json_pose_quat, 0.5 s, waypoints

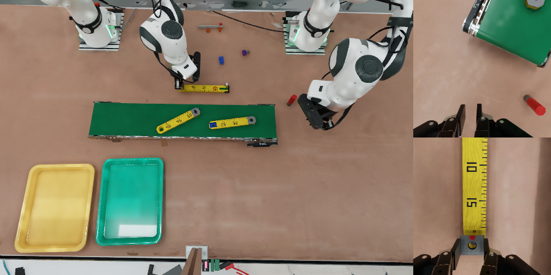R 277 -97 35, 0 0 -100, 100 -1 0, 34. L 499 428 162, -1 0 -100, -91 -41 1, 20. Camera 865 19 1036, -32 1 -95, -1 100 1
{"right": {"position": [0.277, -0.097, 0.035], "rotation": [0.002, -0.710, -0.705, 0.001], "gripper": 0.034}, "left": {"position": [0.499, 0.428, 0.162], "rotation": [0.003, 0.840, -0.542, -0.001], "gripper": 0.020}}

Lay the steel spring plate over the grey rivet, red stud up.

{"right": {"position": [0.278, -0.096, 0.030], "rotation": [0.001, -0.709, -0.706, 0.001], "gripper": 0.000}, "left": {"rotation": [0.002, 0.841, -0.542, 0.000]}}
